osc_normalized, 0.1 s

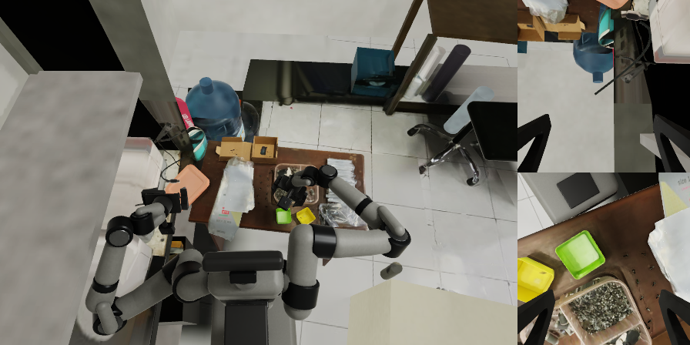R 337 -139 163, -13 29 -95, 47 86 20, 89. L 277 252 379, 79 1 -62, -1 100 0, 89. Camera -145 -37 1281, 47 0 -88, -1 -100 0

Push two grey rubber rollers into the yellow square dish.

[0.076, -0.016, -0.053, 0.028, 0.074, -0.215, -0.98, 0.000, 0.000, 0.000, 0.000, 0.000, 0.000, -0.99]
